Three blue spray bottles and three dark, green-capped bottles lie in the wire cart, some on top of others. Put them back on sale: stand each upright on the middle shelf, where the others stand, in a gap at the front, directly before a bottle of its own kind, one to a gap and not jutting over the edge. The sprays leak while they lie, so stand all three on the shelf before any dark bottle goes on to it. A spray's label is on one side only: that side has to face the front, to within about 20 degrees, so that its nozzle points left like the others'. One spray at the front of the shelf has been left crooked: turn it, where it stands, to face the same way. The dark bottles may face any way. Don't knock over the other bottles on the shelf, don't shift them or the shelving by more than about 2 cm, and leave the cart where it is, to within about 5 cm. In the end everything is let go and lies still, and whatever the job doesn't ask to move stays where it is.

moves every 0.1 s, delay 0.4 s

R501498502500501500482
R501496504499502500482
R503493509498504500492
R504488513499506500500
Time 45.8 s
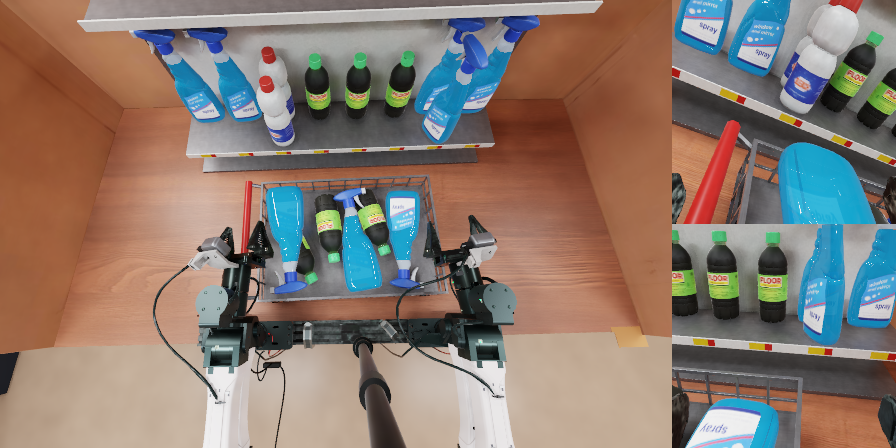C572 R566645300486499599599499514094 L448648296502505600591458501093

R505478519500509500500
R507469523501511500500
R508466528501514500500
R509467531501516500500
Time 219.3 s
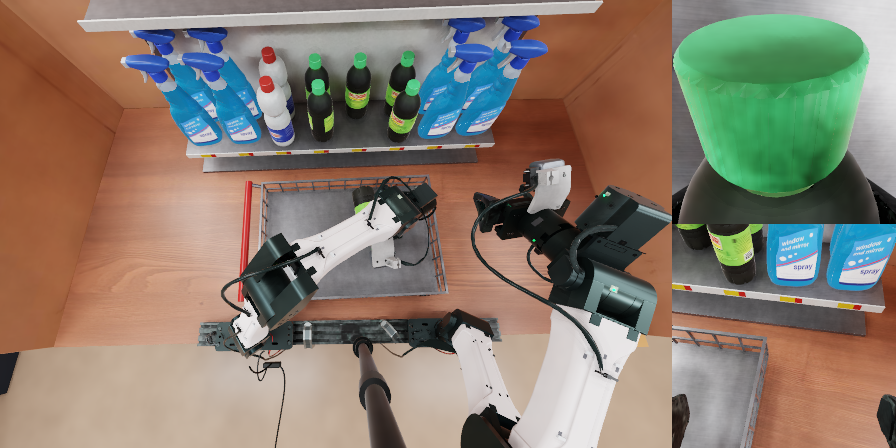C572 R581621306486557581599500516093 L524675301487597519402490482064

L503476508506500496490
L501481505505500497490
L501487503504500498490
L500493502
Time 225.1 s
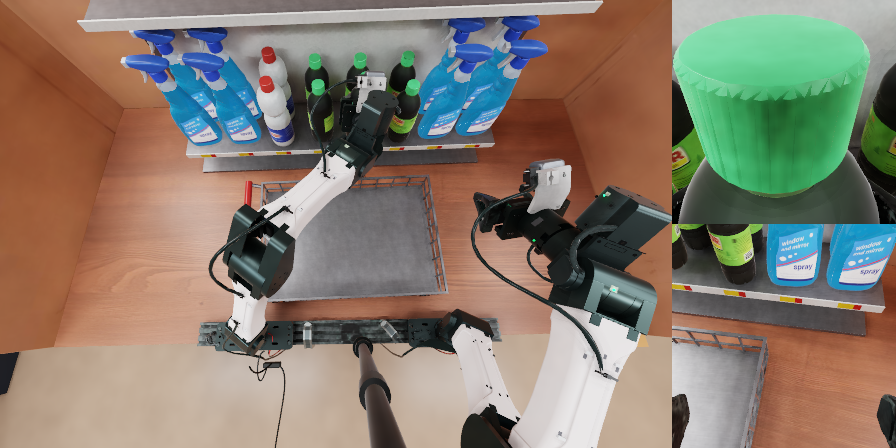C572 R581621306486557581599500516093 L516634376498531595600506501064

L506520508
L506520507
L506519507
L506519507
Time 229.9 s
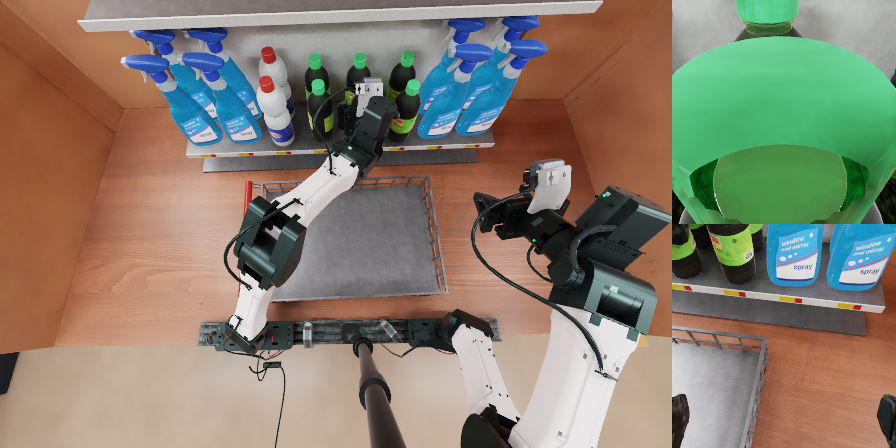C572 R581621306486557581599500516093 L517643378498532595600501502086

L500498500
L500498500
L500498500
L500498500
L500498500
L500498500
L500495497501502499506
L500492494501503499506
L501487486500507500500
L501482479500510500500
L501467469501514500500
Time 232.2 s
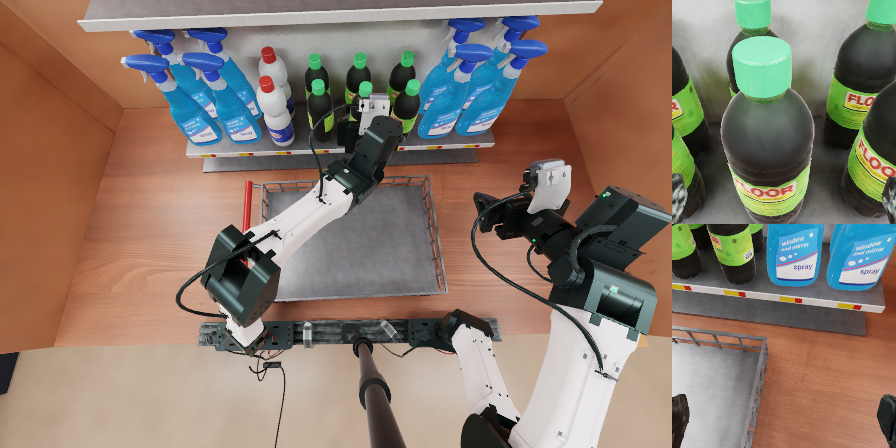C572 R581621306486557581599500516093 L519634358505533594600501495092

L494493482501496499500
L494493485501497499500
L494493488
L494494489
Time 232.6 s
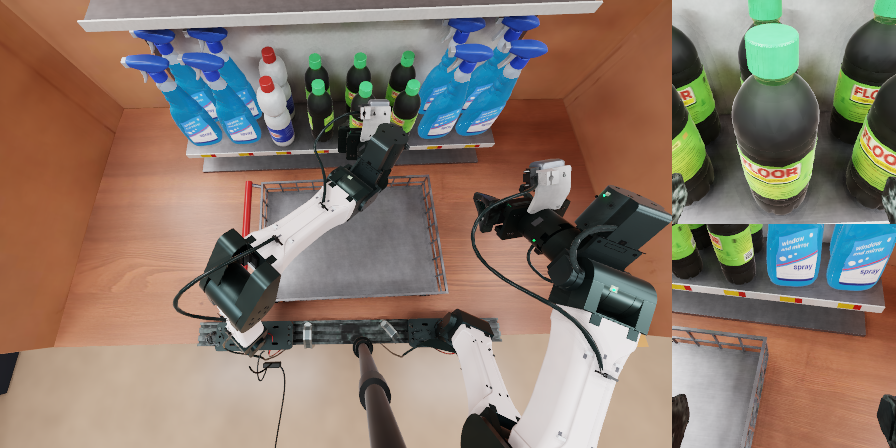C572 R581621306486557581599500516093 L519634355500532595600501500092

L495495489
L495494489
L496494489
L497493492
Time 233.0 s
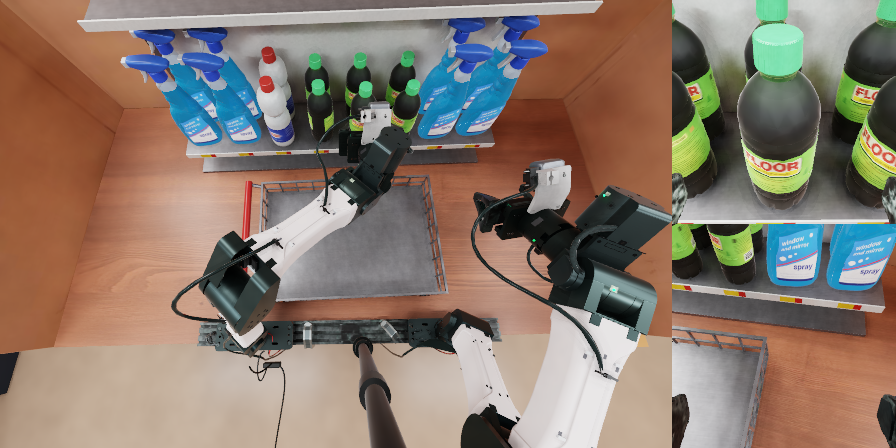C572 R581621306486557581599500516093 L519634354498532595600500502092

L498496496
L499501498
L500504499
L500503500
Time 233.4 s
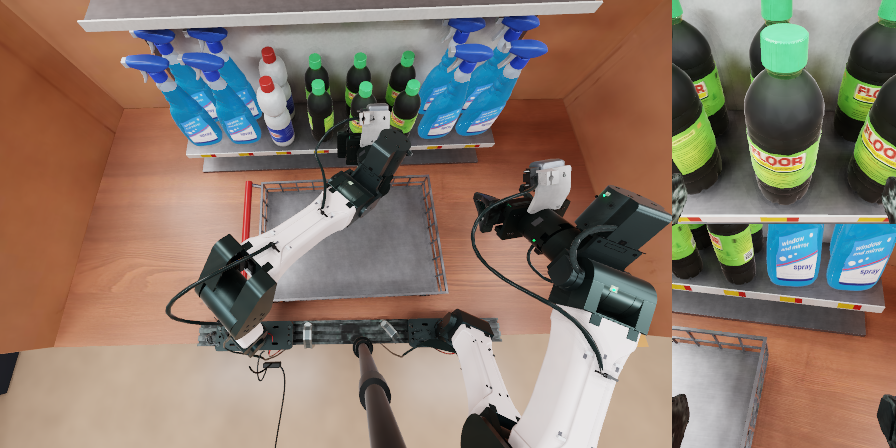C572 R581621306486557581599500516093 L518632352498531595600500502092

hold
hold
hold
hold
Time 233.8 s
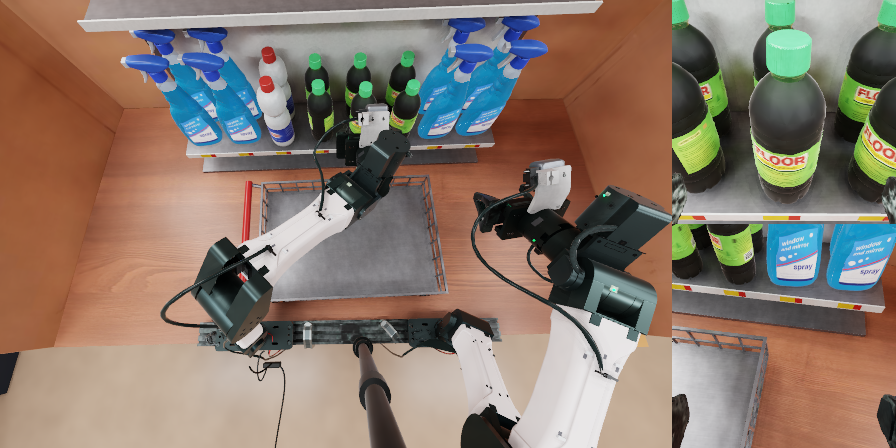C572 R581621306486557581599500516093 L518632352498531595600500502092

hold
hold
hold
hold
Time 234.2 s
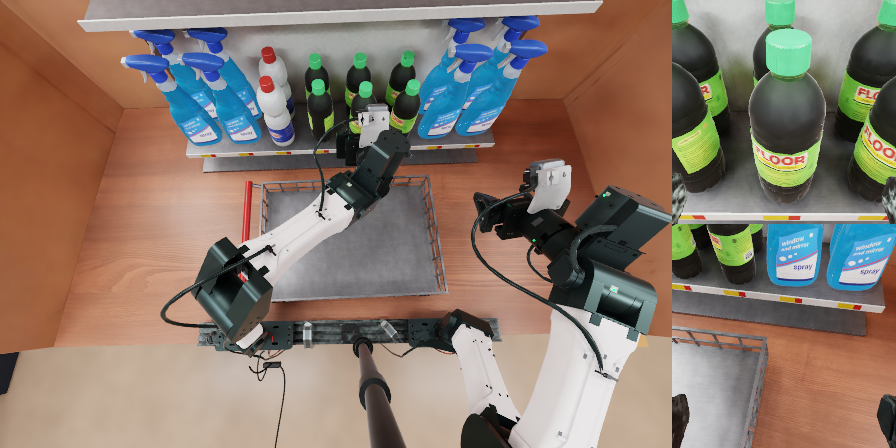C572 R581621306486557581599500516093 L518632352498531595600500502092

hold
hold
hold
hold
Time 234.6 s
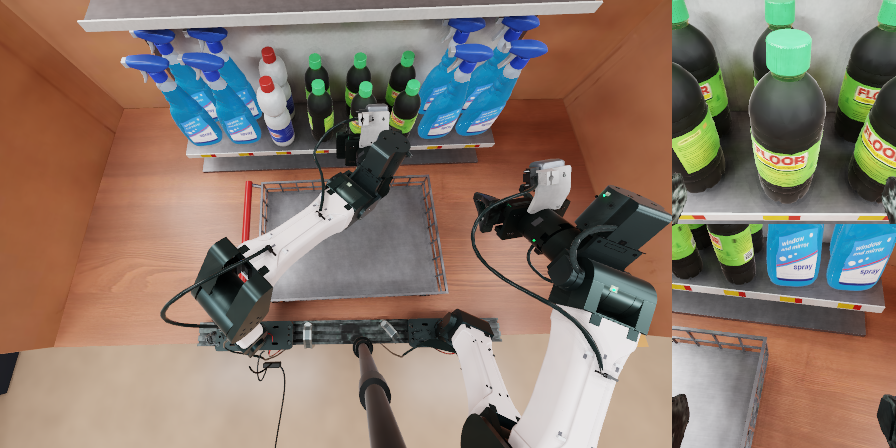C572 R581621306486557581599500516093 L518632351498531595600500502092

hold
hold
hold
hold
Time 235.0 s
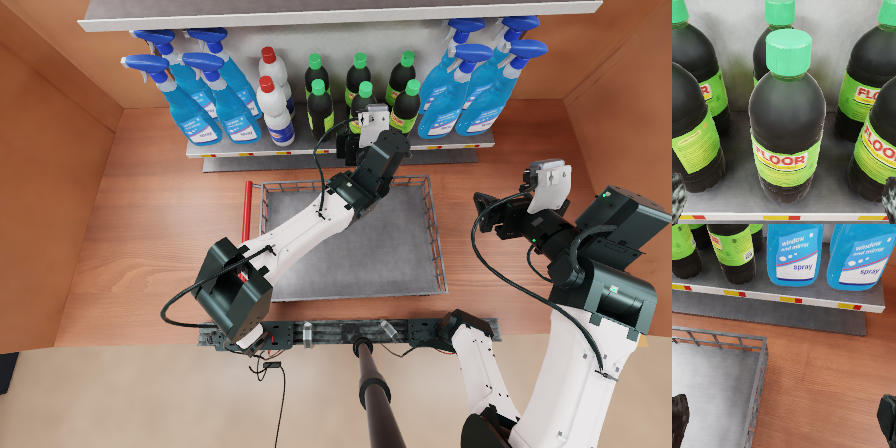C572 R581621306486557581599500516093 L518632351498531595600500502092

done
